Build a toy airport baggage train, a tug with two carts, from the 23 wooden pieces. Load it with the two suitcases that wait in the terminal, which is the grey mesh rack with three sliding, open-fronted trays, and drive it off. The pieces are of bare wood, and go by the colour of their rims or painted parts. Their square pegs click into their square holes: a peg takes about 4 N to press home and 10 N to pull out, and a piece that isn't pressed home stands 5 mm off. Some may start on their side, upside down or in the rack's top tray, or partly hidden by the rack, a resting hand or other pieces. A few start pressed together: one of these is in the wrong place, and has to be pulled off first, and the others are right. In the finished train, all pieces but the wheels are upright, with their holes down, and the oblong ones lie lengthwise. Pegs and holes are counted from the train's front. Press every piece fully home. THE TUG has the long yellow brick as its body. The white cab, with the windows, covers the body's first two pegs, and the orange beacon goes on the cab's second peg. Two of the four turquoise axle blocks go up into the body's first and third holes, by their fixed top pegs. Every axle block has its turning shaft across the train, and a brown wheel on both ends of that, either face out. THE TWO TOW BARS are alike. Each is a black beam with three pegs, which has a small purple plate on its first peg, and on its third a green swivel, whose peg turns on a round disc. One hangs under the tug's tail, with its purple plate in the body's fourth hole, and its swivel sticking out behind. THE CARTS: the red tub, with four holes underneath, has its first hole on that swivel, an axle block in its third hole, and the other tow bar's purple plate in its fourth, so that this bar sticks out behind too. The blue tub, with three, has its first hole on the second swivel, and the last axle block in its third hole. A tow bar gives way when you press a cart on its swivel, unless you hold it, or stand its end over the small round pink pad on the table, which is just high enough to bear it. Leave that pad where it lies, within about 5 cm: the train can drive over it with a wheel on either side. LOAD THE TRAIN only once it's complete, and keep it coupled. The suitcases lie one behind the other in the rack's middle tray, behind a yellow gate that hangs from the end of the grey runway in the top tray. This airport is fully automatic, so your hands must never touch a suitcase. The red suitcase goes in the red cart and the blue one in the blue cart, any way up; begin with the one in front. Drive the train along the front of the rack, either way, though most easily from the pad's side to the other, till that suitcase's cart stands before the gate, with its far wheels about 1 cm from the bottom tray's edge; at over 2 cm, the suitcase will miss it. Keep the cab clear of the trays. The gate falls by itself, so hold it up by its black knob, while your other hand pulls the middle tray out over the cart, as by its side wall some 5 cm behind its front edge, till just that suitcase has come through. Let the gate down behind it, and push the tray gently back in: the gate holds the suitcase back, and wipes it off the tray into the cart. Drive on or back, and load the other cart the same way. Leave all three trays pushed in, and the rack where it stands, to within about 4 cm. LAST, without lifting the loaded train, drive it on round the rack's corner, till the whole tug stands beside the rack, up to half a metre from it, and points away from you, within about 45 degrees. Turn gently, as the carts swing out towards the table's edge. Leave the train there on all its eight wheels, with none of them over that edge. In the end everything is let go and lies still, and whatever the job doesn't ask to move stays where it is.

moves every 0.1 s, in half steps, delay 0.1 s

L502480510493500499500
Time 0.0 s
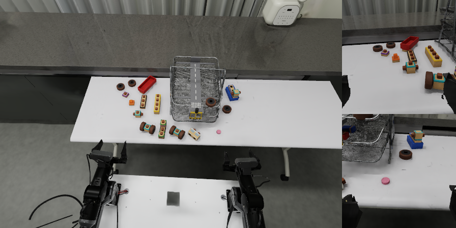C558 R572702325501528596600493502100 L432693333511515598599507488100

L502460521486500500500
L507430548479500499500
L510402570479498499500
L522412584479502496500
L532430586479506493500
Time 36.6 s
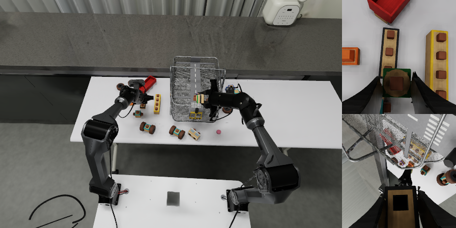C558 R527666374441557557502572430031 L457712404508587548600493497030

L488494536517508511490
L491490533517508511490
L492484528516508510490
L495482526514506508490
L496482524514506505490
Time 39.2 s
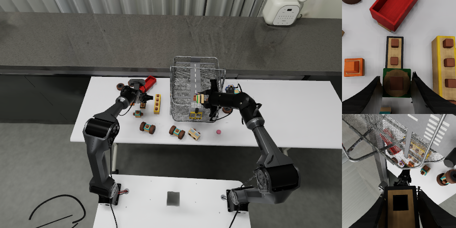C558 R527666374441557557502572430031 L455713407505586551600498494030

L499486513509502503490
L499488513509504503490
L499488513509504503490
L499488513509504503490
L499488513509502503490
L499488513509502503490
L502496507506502503490
L503502503504502501490
L500516503
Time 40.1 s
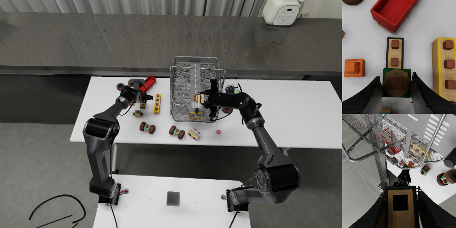C558 R527666374441557557502572430031 L455713407505585552600497495030

L497526503504502504490
L497526506504502504490
L496520507506502506490
L497514509509504505490
L500510508509504505490
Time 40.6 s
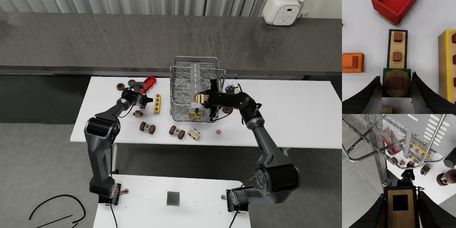C558 R527666374441557557502572430031 L454718406504586550600498496030

L503508508507506504490
L504508510507506504490
L504508510506506503490
L504510507506506503490
L504506507506504503490
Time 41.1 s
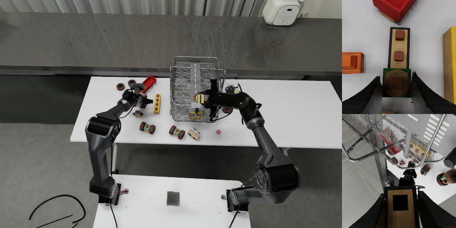C558 R527666374441557557502572430031 L453721407503586551600499496030

L504500507507504501490
L503496508509504503490
L504494507509506503490
L504494507506506503490
L504492507506506503490
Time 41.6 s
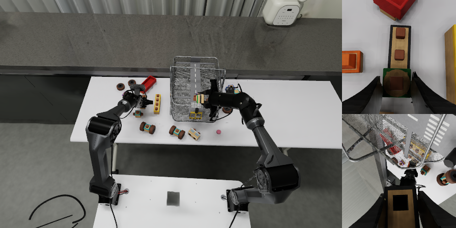C558 R527666374441557557502572430031 L453723407503586551600499496030

L504492507506506503490
L504492507506504503490
L504492507506504503490
L504492507506504503490
L504492507506506503490
L504492507506506503490
L504492507506506503490
L503492508506504503490
L503492508506504503490
L504492507506504503490
L504492507506506503490
L504492507506506503490
L504492507506506503490
L503492508506504503490
L503492508506504503490
L504492507506504503490
L504492507506506503490
L504492507506504503490
L503492508506506503490
L504492507506504503490
L504492507506504503490
L504492507506504503490
L503492508506506503490
L503492508506506503490
L503492508506506503490
L503492508506504503490
L503492508506504503490
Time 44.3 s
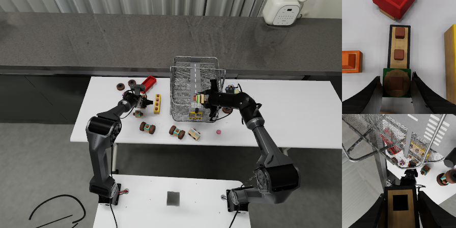C558 R527666374441557557502572430031 L453723407503586551600499496030

L503492508506504503490
L503492508506504503490
L503492508506504503490
L504492507506504503490
L503492508506504503490
L503492508506504503490
L503492508506506503490
L503492508506506503490
L503492508506504503490
L503492508506504503490
L503492508506504503490
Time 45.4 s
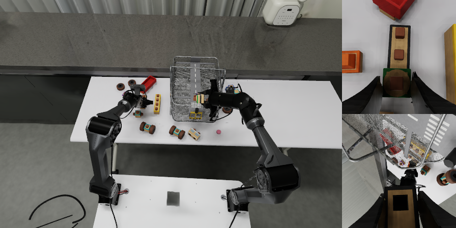C558 R527666374441557557502572430031 L453723407503586551600499496030

L503492508506504503490
L504492507506504503490
L503492508506504503490
L503492508506504503490
L504492507506506503490
L503492508506506503490
L503492508506506503490
L503492508506504503490
L503492508506504503490
L503492508506504503490
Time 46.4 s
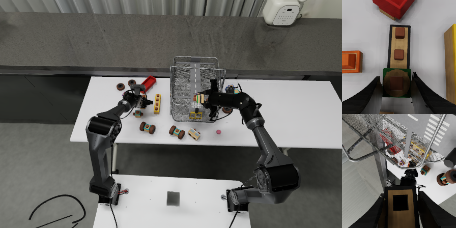C558 R527666374441557557502572430031 L453723407503586551600499496030

L504492507506504503490
L503492508506504503490
L503492508506504503490
L503492508506506503490
L503492508506506503490
L503492508506504503490
L503492508506504503490
L503492508506504503490
L503492508506504503490
L503492508506504503490
L503492508506504503490
L503492508506504503490
L504492507506504503490
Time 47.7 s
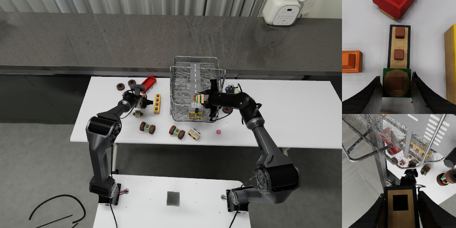C558 R527666374441557557502572430031 L453723407503586551600500496030

L504492507507504501490
L504492507506504500490
L503494506
L503496503
L503496503
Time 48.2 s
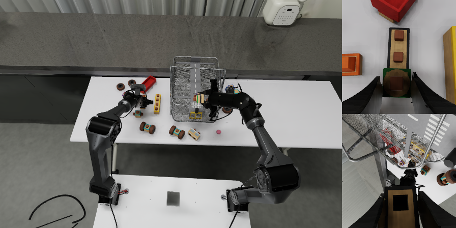C558 R527666374441557557502572430031 L454722407503585553600500495030

L501496501
L501496501
L501496501
L501496501
L501496501
L501496501
L501496501
L500494503
L499496501
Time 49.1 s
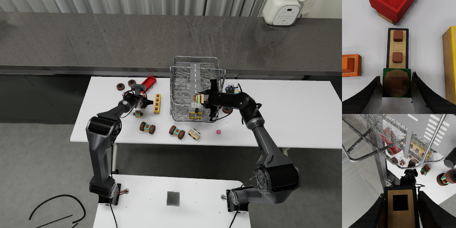C558 R527666374441557557502572430031 L454723407503585553600500494030

L501496501
L499494501
L499496501
L500496500
L499498501
L499502501
L500506503
L499512501
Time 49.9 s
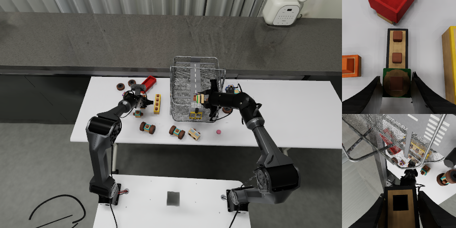C558 R527666374441557557502572430031 L454723407503584553600500493030

L499512501
L497512500
L497512500
L497510500
L497510500
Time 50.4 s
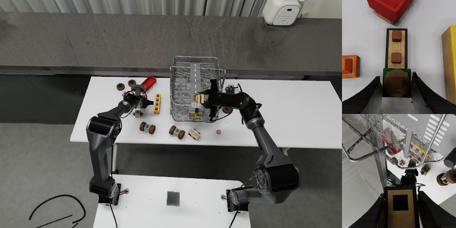C558 R527666374441557557502572430031 L454723408504584554600500493030

L497510500
L497508500
L499508501
L499508501
L497508500
L499506501
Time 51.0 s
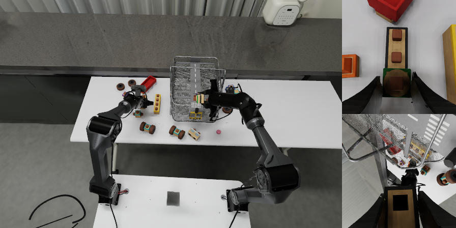C558 R527666374441557557502572430031 L454724408504584554600500493030

L499504501
L499504501
L497506500
L497506500
L499506501
L499504501
L497506500
L497504500
L499504501
L499504501
L497504500
L499504501
L499506501
L497504500
L499504501
L497504500
L499504501
L499504501
L497504500
L497504500
L499506501
L499510501
L499510501
L499512501
L499512499
L499512499
L499512499
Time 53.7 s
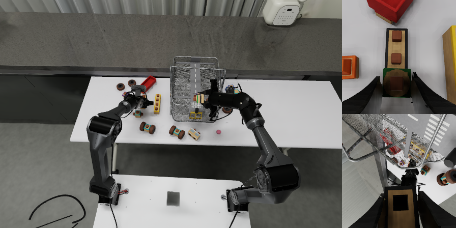C558 R527666374441557557502572430031 L454724408504584555600500493030

L497512497
L497512497
L497512497
L497512497
L497512497
L497512497
L497510497
L498510496
L498510496
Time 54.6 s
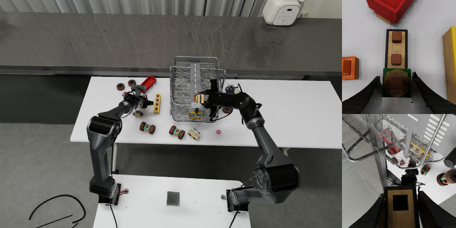C558 R527666374441557557502572430031 L454724408504583555600500493030

L498510496
L498510496
L498510496
L498510496
L498510496
L498510496
L498510496
L498510496
L498508496
L498508496
L498502496
L498496496
L498488496
L498482496
L498478496
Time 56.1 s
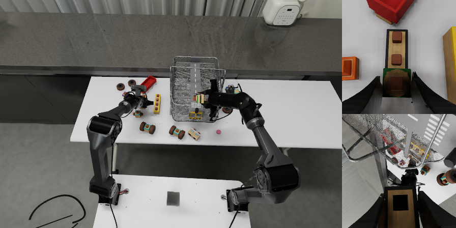C558 R527666374441557557502572430031 L454724408503584555600500493030

L498472496
L499476499
L502476504
L504476507
L504478507
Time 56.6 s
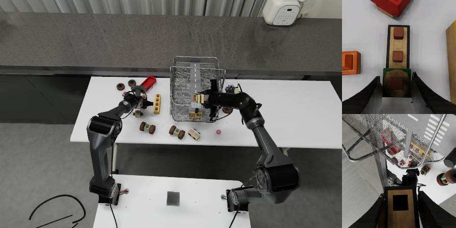C558 R527666374441557557502572430031 L453725407502586552600501493030

L502478507
L502478507
L503478508
L504476507
L504476507
L503476508506500497490
L503476508506500497490
L503476508506500497490
L504474507506498497490
L504474507506498497490
L503474508506500497490
L503474508506500497490
L503474508507500498490
L503474508506500497490
L503474508506500497490
L503474508506500497490
L503474508507500498490
L504474507507500498490
L503474508506500497490
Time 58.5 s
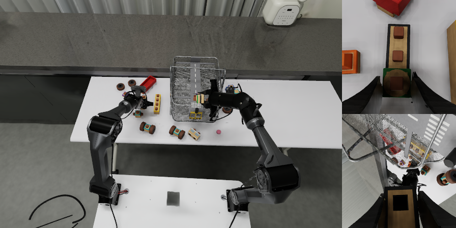C558 R527666374441557557502572430031 L453726407502586551600501494030

L503474508506500497490
L503474508507500498490
L503474508507500498490
L503474508507500498490
L503474508507500498490
L504474507506502500490
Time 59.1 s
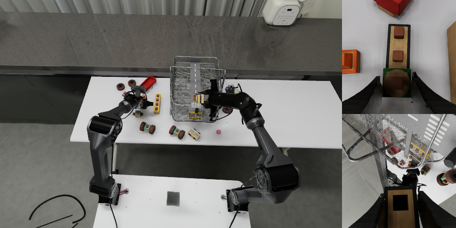C558 R527666374441557557502572430031 L453726407502586551600501494030

L504474507506502500490
L504474507506502500490
L504474507507502498490
L504474507507502498490
L504474507
L503474508507502498490
L504474510507500498490
L503474508506500497490
L503474508506500497490
L503474508507502498490
L503474508507500498490
L503474508
L504474507506500497490
L504474507506500497490
L503474508507500498490
L503474508507500498490
L503474508507500498490
L503474508507502498490
L503474508507502498490
L504474507507502498490
L503474508
L503474508506500497490
L503474508506500497490
L503474508507500498490
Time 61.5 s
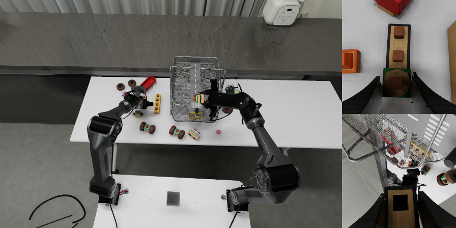C558 R527666374441557557502572430031 L453726407502586551600501494030

L503474508506500497490
L503474508506500497490
L503474508506500497490
L503474508506500497490
L503474508506500497490
L503474508506500497490
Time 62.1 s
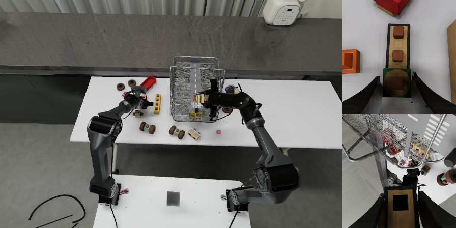C558 R527666374441557557502572430031 L453726406502586551600501493030

L503474508506500497490
L503474508506500497490
L503474508506500497490
L504474510507498498490
L506474508507498498490
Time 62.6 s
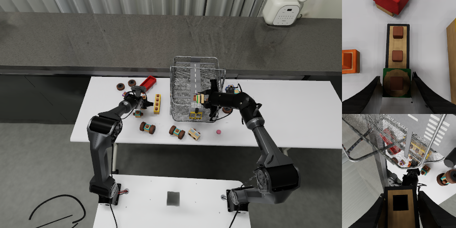C558 R527666374441557557502572430031 L454726406502586551600501493030

L503474508506498497490
L503474508506500497490
L503474508507502498490
L503474508507500498490
L503474508506500497490
